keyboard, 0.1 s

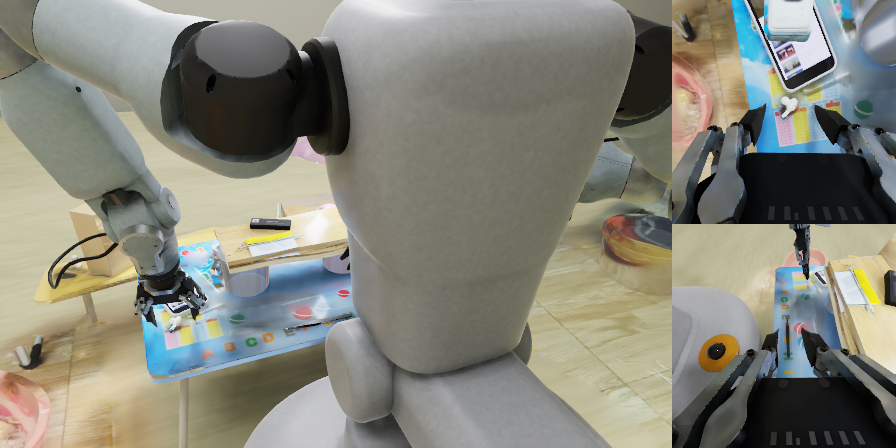R 22 535 810, -71 65 -26, -34 0 94, 29. L -294 648 781, -7 94 33, 98 0 21, 66. Camera 663, 0 49 87, 100 0 0

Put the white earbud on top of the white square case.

-
